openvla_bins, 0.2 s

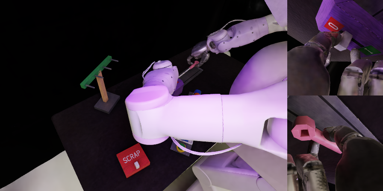R 315 -190 1028, 3 64 77, 67 56 -49, 13, tips -52 -84 193, -47 -102 192, -28 -77 100, -9 -79 93, 10 -87 83. L 145 -94 882, 37 44 81, -50 -64 58, 27, tips -49 78 196, -48 114 196, -23 75 103, -3 77 97, 16 85 87. Camera 703, -1 -66 -75

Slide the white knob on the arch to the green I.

128 128 128 128 128 128 0 128 128 128 128 128 128 128 128 128 128 128 128 128 128 128 126 127 129 128 128 128 69 128 128 128 128 128 128 128 128 128 128 128 128 128 128 128
